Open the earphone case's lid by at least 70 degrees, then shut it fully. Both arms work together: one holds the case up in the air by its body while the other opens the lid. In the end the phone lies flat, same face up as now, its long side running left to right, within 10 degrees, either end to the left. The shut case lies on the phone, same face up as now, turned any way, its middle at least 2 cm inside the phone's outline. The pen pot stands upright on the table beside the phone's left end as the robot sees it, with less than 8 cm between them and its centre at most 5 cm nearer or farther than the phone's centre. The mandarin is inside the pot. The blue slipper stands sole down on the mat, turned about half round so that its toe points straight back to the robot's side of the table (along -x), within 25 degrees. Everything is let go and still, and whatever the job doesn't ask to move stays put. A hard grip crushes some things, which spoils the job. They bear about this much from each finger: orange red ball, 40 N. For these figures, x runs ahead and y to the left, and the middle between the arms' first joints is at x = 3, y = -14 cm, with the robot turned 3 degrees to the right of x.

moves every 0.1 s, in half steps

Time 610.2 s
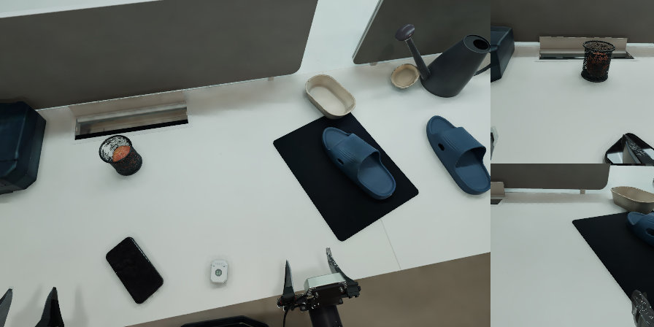C566 R535657265486518597599498515088 L389651249498515599600496502087

R520498519504494488500
R542496538505488476500
R565482561515476460489
R575468576525464447489
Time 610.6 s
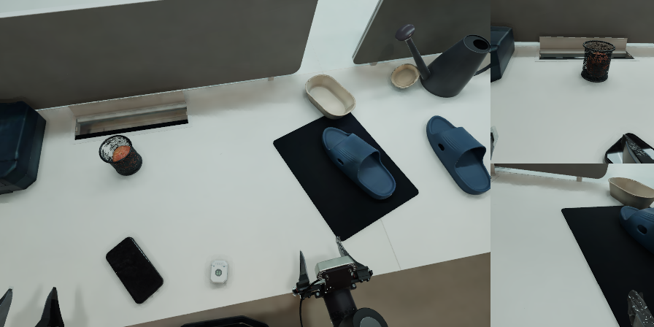C566 R545661273482524595597486522081 L389651249498515599600496502087

R588454582532458436486
R595456581533456430491
R599474575527458429488
R598488569523460430491
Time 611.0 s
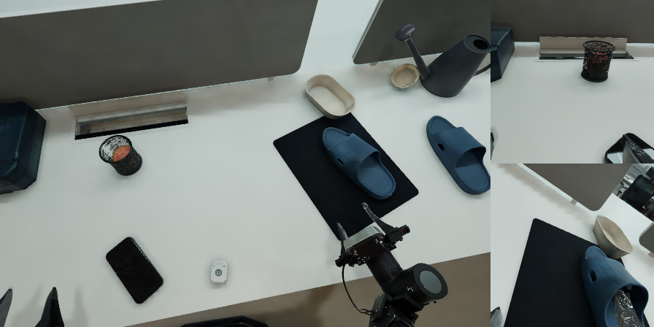C566 R566655289467519592574445538065 L389651249498515599600496502087

R599498565519462434487
R599504563516464436491
R593508562514464437488
R587510562514464439492
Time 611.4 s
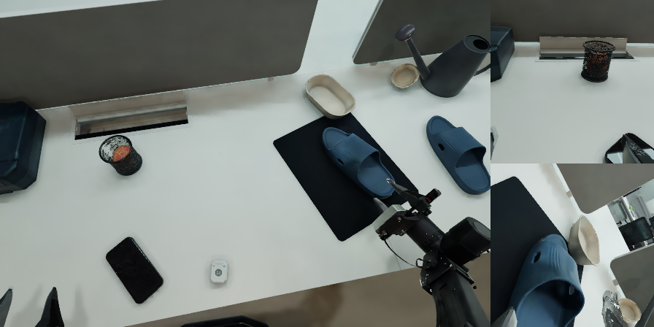C566 R586654304456525586535417542049 L389651249498515599600496502087

R573516562514464439489
R561520562512464441493
R521528559511468449494
R487538557508474455500
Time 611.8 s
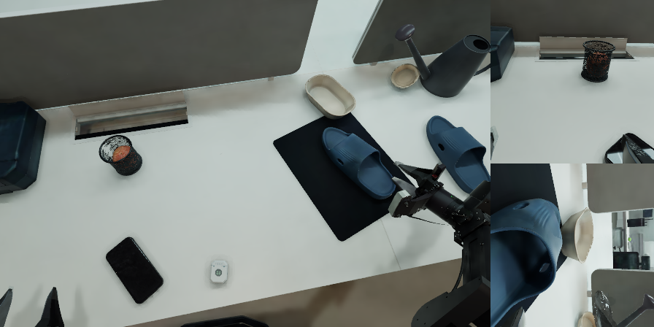C566 R596658317450535579495408538039 L389651249498515599600496502087

R472534547506480467500
R477524535505488474500
R492510515502494488500
R499502506
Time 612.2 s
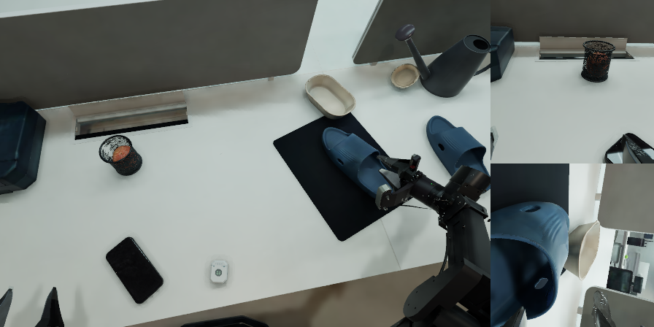C566 R592662323449540576478408534038 L389651249498515599600496502087

hold
hold
hold
R500516516500498502500
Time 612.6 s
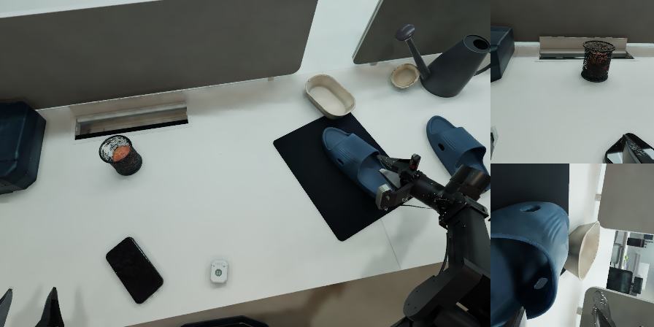C566 R592662324448540576478408534038 L389651249498515599600496502087

R498530534500496500500
R482532544
R467520550
R472508543
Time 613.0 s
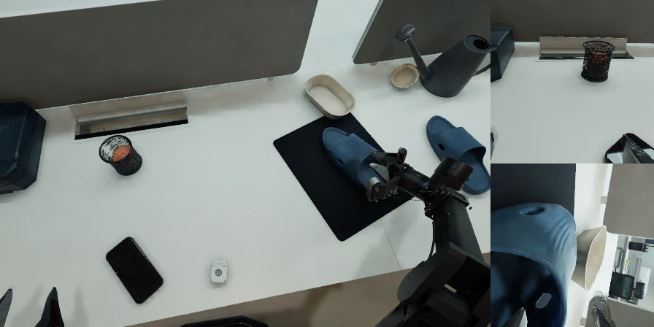C566 R588668331447541574477409534038 L389651249498515599600496502087

R482506534
R496504518
R501500508
R502496502
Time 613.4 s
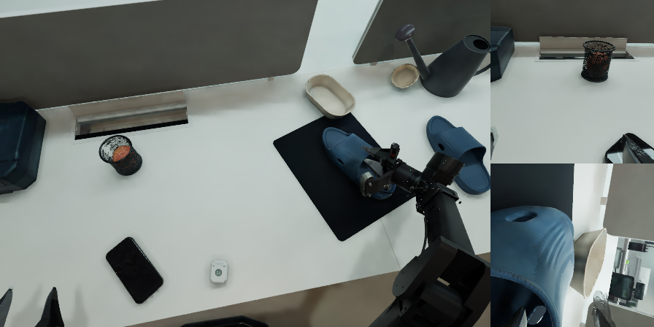C566 R586669334447541574477409534038 L389651249498515599600496502087

R502496502
hold
R502498500500500500462
R500498500500500500462
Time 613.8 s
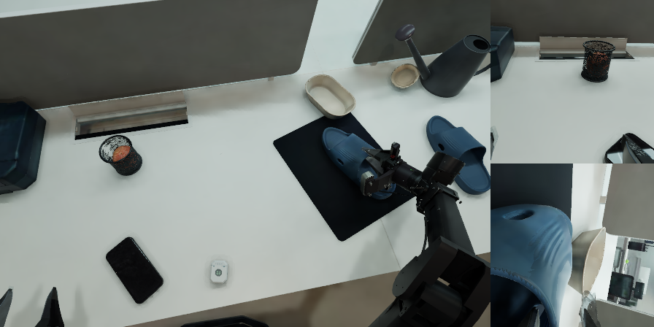C566 R587669335447541575477409534015 L389651249498515599600496502087

R500500500500500500477
R498500500500498502494
R498498498500498502495
R498500498500498502495
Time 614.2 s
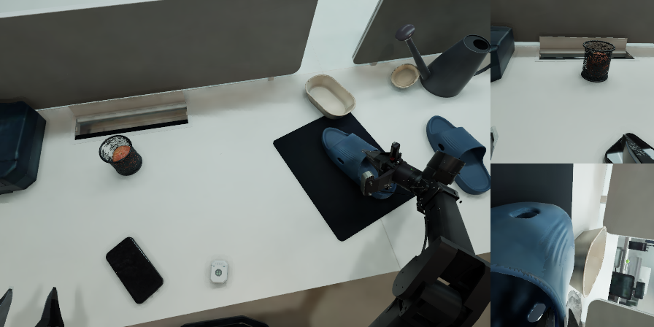C566 R587669335447541575477409534005 L389651249498515599600496502087

hold
R489480491500508502496
R478462483500516502496
R463462471500540500496
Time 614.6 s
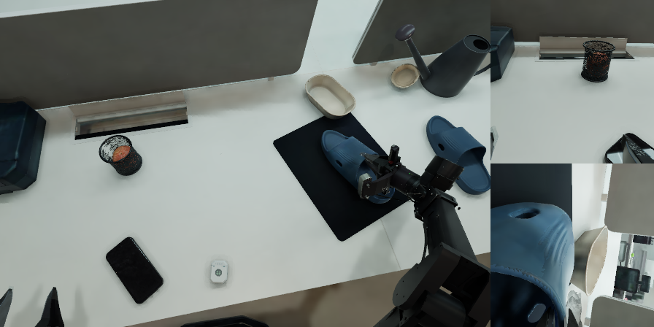C566 R584667331453542577482409538005 L389651249498515599600496502087

R454466468504556497496
R461472477507568495496
R478472485509574495496
R489474489509578495496
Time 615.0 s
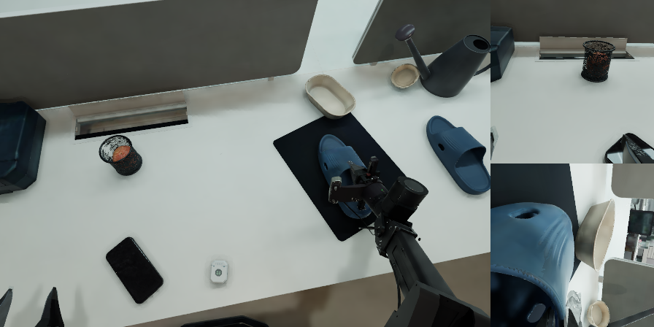C566 R574667324487545588496411545005 L389651249498515599600496502087

R494474487511578495496
R496476485511578495496
R496476483510578497496
R498474482510576497496
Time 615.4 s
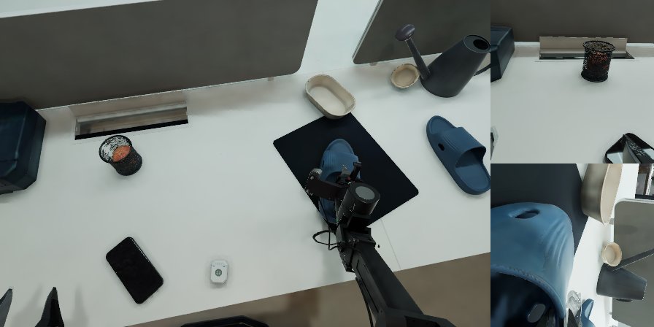C566 R569666320528545585513411543005 L389651249498515599600496502087

R499476478508576497496
R497482473506574497496
R496484471508572497496
R494490469506570497496
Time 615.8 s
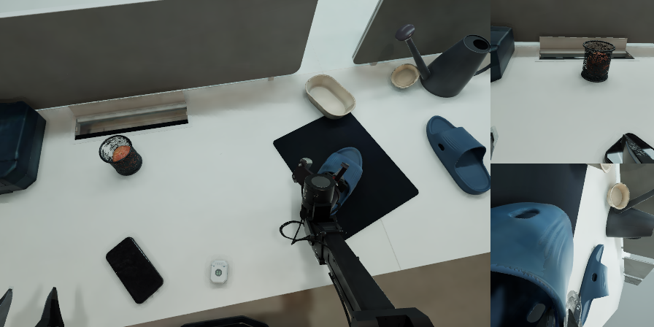C566 R566665316560544567528410534005 L389651249498515599600496502087

R492492467506568497496
R494496467507562495496
R494500465505556495496
R500504470505540493496
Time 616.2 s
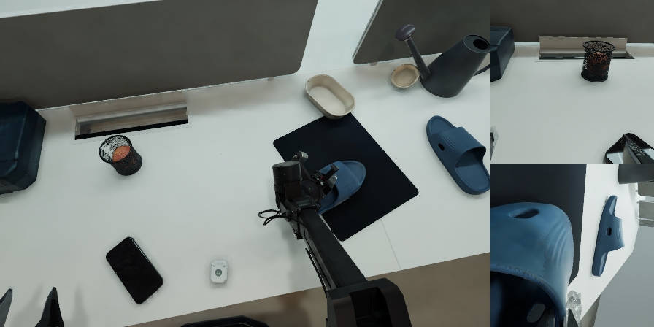C566 R562667312578545544538411524005 L389651249498515599600496502087

R503504476505528491496
R508502487505516491496
R509506489503510492496
R509506491501506492496
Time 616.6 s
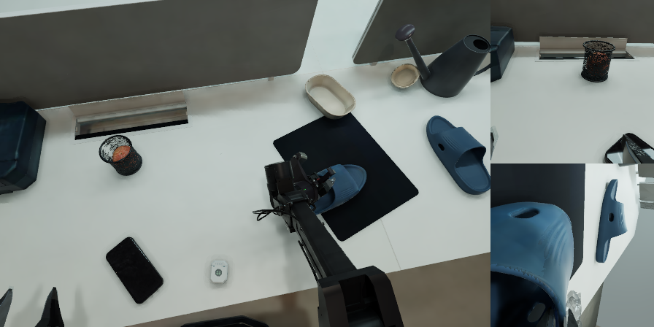C566 R561669311582542539538409519005 L389651249498515599600496502087

R509504491499504494496
R511502491499504496496
R511502491499504496496
R511502491499504496496
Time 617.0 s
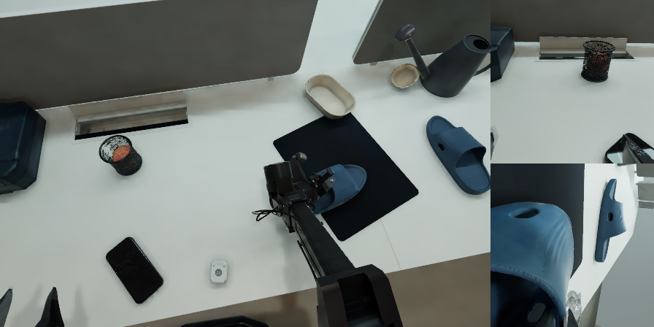C566 R561669311582542539538409518005 L389651249498515599600496502087

R511502491499504496496
R511502491499504496496
R509502491
R507502493
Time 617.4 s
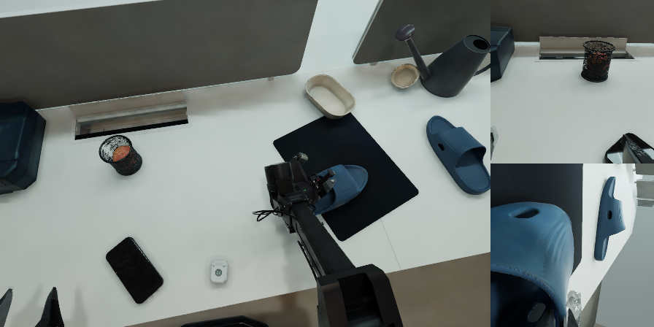C566 R562669311583541538537409517005 L389651249498515599600496502087

R505502495
R505500495
R502500496
hold
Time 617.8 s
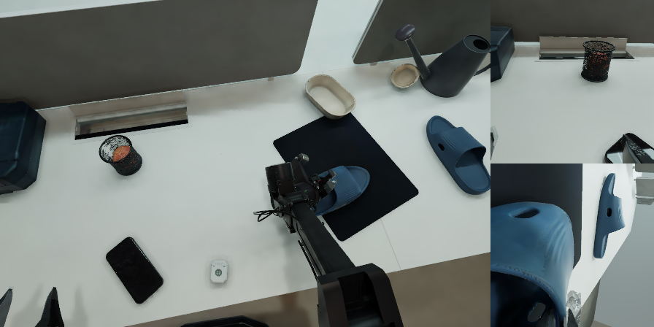C566 R563669310583541537537409518005 L389651249498515599600496502087

hold
hold
hold
R498498502500500500536
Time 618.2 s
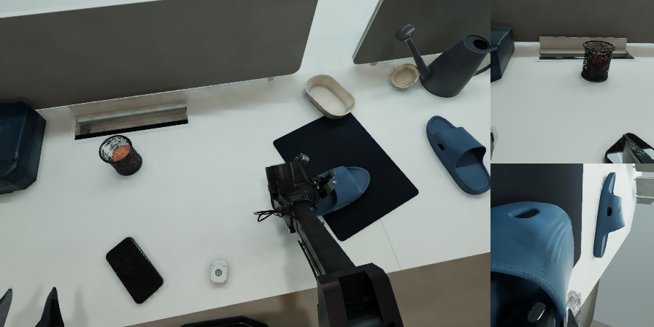C566 R563669310584541537536409519009 L389651249498515599600496502087

R498498502500500500536
R501496506498498514532
R502492512495496526513
R510492515488492545534
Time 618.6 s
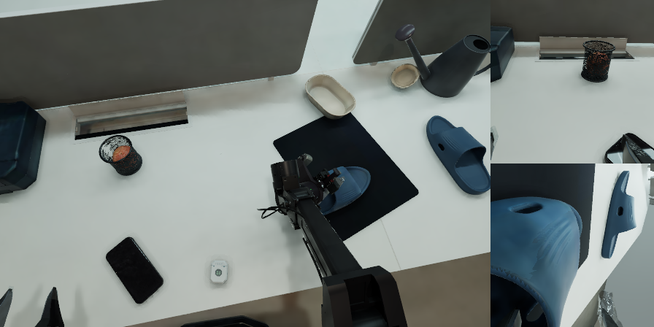C566 R565670310579550534545414524052 L389651249498515599600496502087

R512492518484490559530
R516502518483490566529
R512514518483488570515
R506526517483488570507
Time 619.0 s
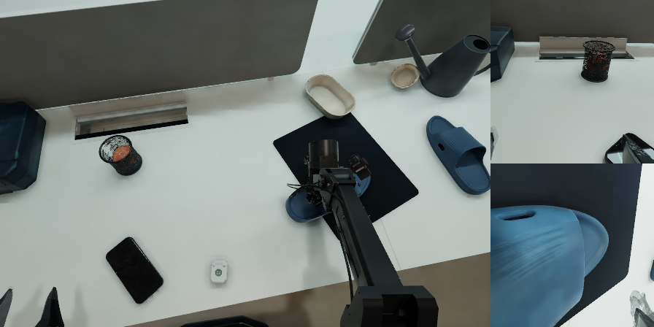C566 R570670313551581529574441533087 L389651249498515599600496502087

R502534516485488571500
R493536511486490563500
R487530508489490555500
R481522510493492541500
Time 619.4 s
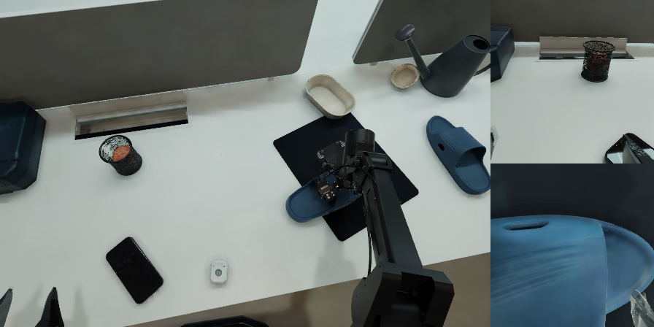C566 R572677314518596521589475539087 L389651249498515599600496502087

R483514510496494532500
R485502508500496518500
R489496509503496510500
R489494509503496504500
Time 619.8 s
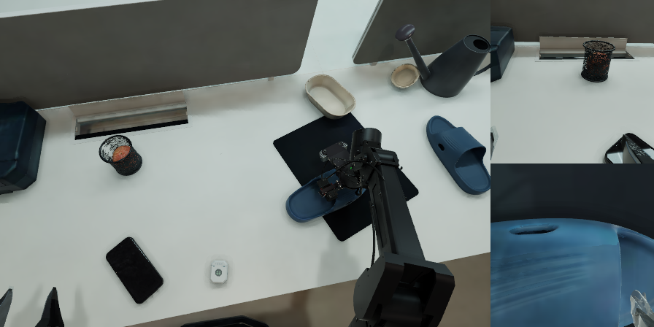C566 R571679314510598519590484539087 L389651249498515599600496502087

R491494509503496504500
R491494509503496504500
R491494509503496504500
R493496507
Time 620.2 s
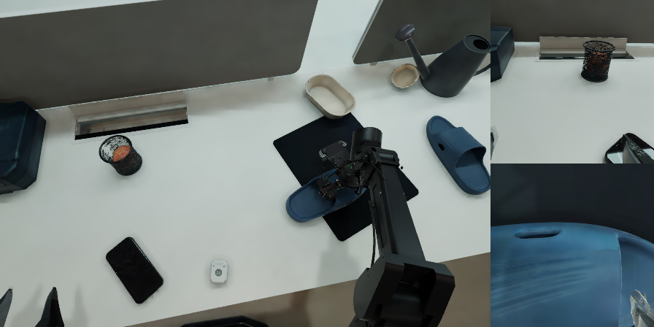C566 R570679314508598520590485540087 L389651249498515599600496502087

R495498505
R498498504
hold
hold
hold
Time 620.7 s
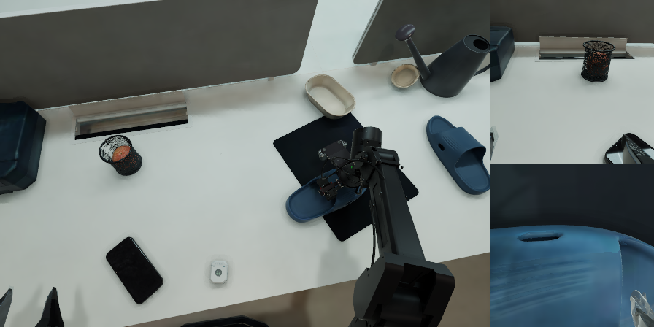C566 R570679315507598520590485541087 L389651249498515599600496502087

R500498502502500500460
R500498502502500500460
R502500500500500498460
R502500498500500498460
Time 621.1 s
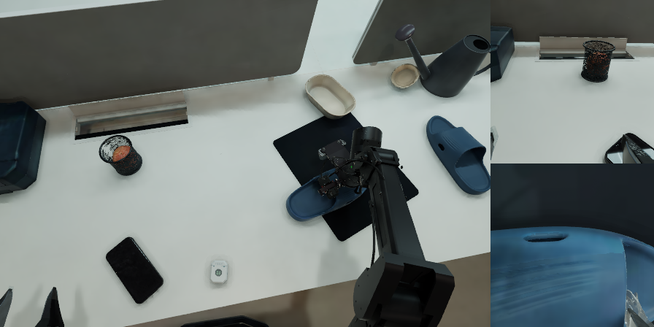C566 R569679315507598521590485541076 L389651249498515599600496502087

R500500498500500498460
R500482498500510500490
R502466496500520500490
R501466496500544500490
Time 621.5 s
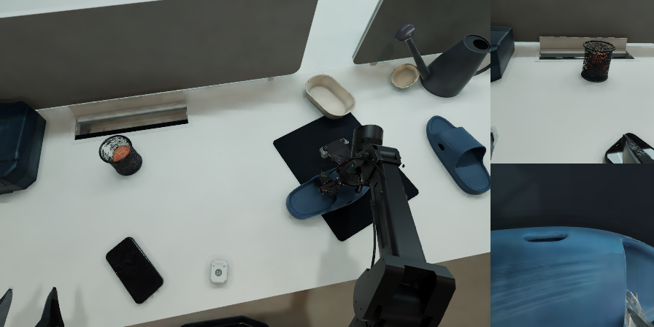C566 R570676315509598520593485533076 L389651249498515599600496502087

R501478494500562500490
R499488492500572500490
R501494492500576500490
R503500490500578500490
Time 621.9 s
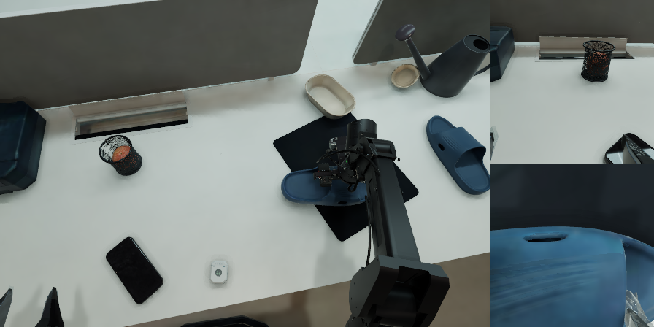C566 R570674314517598514598484492076 L389651249498515599600496502087

R503500490500580500490
R503500490500578500490
R503500490498578498490
R502500488498574498490
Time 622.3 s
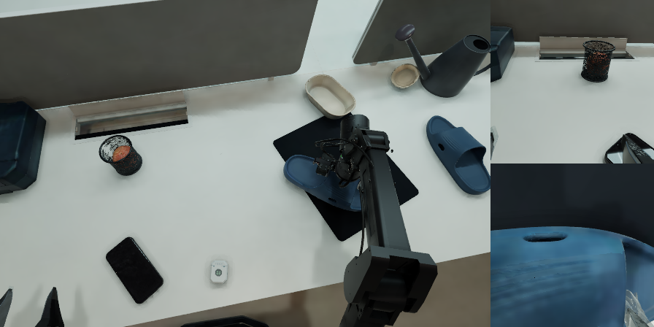C566 R570674313521598505584484448076 L389651249498515599600496502087

R502502486498572498490
R502502486498568498490
R504502488498566498490
R504504488498560498490
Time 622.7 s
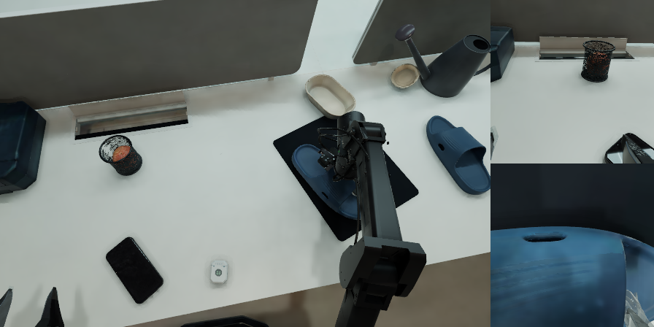C566 R569675312521598495556484419076 L389651249498515599600496502087

R504508488498554498490
R501512490498540498490
R501516492498528498490
R503518494498516498490
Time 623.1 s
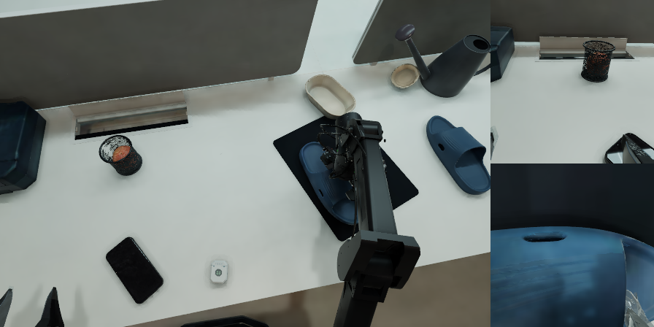C566 R569677311520597490537483409076 L389651249498515599600496502087

R502518496498508498490
R502512496
R502508498
R504506499
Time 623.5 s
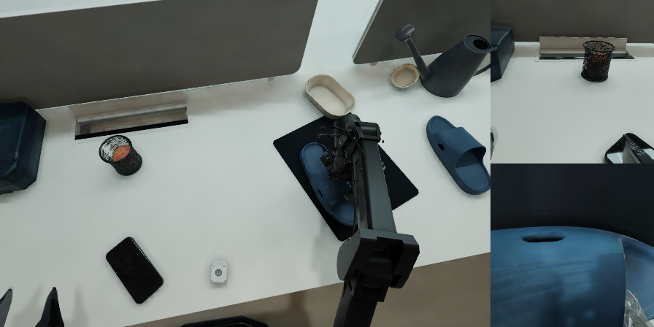C566 R569679310520597489535483408075 L389651249498515599600496502087

R504504499
R504504499
R502504498
R504504499
R504502501
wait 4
R502502500500500498514
R502502500500500498513
R502502500500500500511
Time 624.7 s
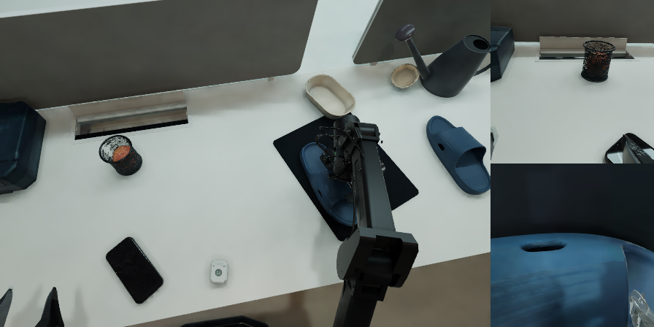C566 R570680311522597489533482407086 L389651249498515599600496502087

R497496496
R495494495
R494494497
R494496499
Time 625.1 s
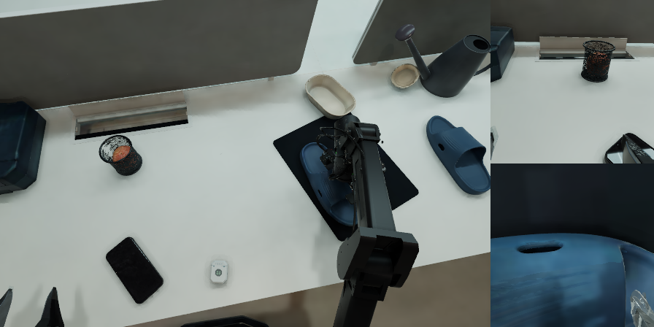C566 R570680310522597489534482408087 L389651249498515599600496502087

R487472508504498502500 L508500519494502503500
R482446516506498503500 L517500540487506506500
R475432525523498509500 L526488566484508512490
R468434528536500517500 L532478585482510516490
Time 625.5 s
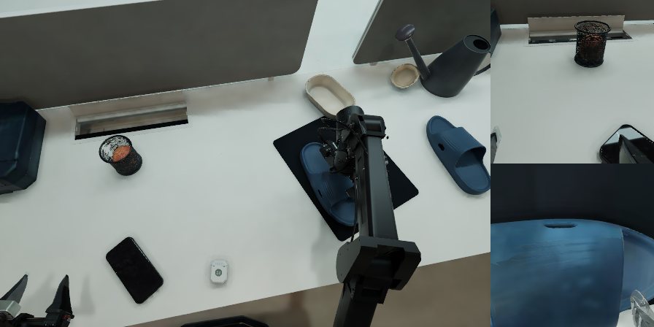C566 R567670313518598498535491407087 L394654257503529596600500497081

R443438501541488509500 L536480597477512519487
R423442472542476499500 L537484602475514519492
R400462445536466488500 L539492602471514521488
R397478436532462484500 L540500600467514520492
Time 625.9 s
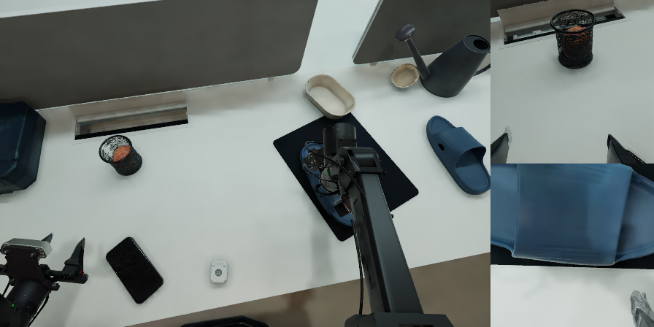C566 R551661304516596522550511414087 L402651277507547588599510487065

R402494429527462479500 L540506598465514520488
R406500428527462477500 L538508594463514521492
R407506426529464478493 L539510592463516521489
R405506425529464478493 L537512591461516521492
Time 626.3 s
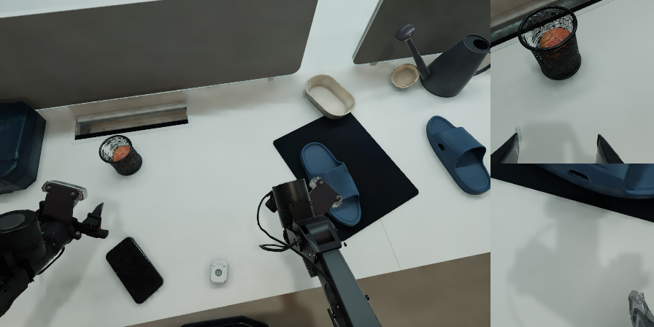C566 R531663286519589541573515433083 L410652298508566575595517474050

R404508427529466478493 L535514589461514519489
R405510425529468479500 L535514587463514519492
R405512423527468479495 L530518580465514518490
R405512421529470481500 L527522576467512518494
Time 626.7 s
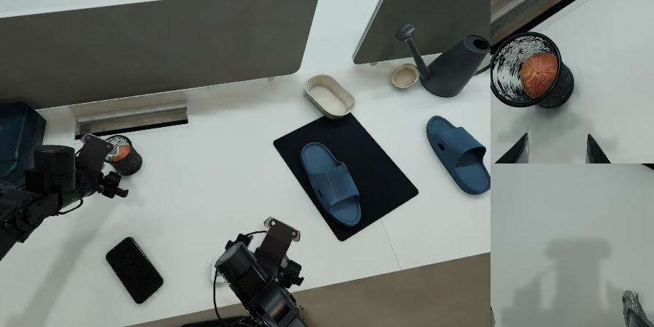C566 R511666269518579559590511458076 L417653319507580559590520462037

R405512421529470481494 L514528560476508513495
R405514419529470481500 L504534547485506508500
R407518420527472481494 L496526532491502505500
R412522418527472481500 L495518524
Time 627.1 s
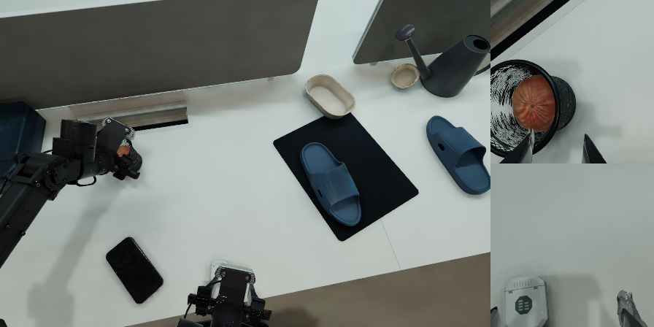C566 R492670252511568573598504482069 L419659329505585552588521457034

R422526432524476485495 L497506510
R434528445524478489500
R465532473517490496500 L499496496
R487536492510498501500 L498496498
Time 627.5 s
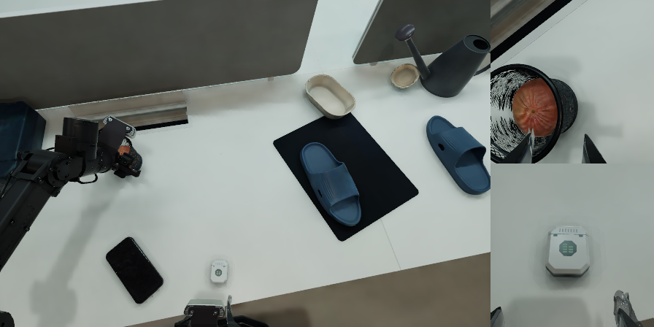C566 R481677242505560580600498495065 L419660330505586551588521457034

R499520504506502503500 L499498496
R501506506
R499498506
R501498504
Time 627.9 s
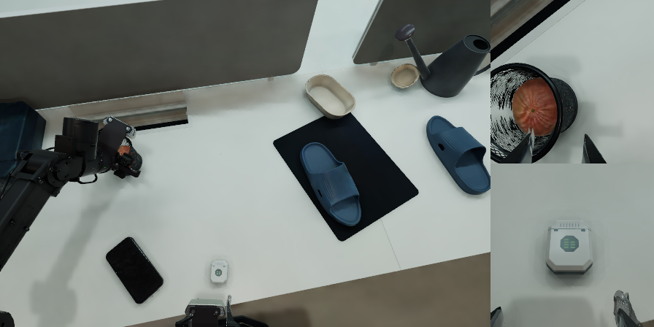C566 R481679242505560580600499495065 L419660329504586551588521457034

R503498504
R501498504
R501498504 L498496500
L498496500
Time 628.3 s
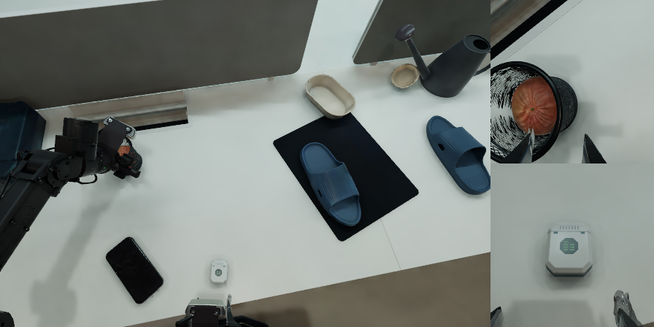C566 R481678243505559581600499494065 L419660329504586551588521457034

L500496500
hold
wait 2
L504514515
L507530527
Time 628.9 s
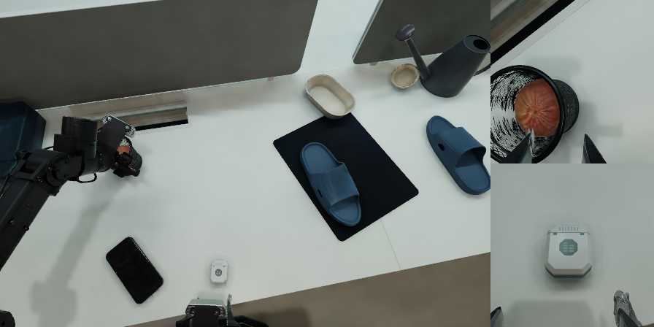C566 R481678243505558581600499494065 L419660331505585552588521457034

L506546529
L503554527
L503538525
L503526523
